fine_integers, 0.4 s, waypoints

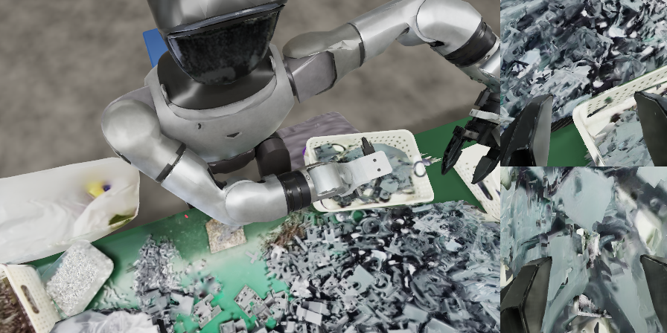R 149 240 41, -1 58 -81, 100 0 -2, 53. L 217 368 176, 64 -51 -58, -61 -79 2, 49. Camera 211 -34 668, -26 9 -96, 32 95 0
14871,23986,4087,-18670,-18533,-5805,5350,21741,36780,17605,24136,-8133,12357,4883

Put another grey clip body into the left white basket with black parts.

14814,21579,9248,-18650,-18628,-5836,5402,21754,36772,17612,24131,-8158,12341,4934
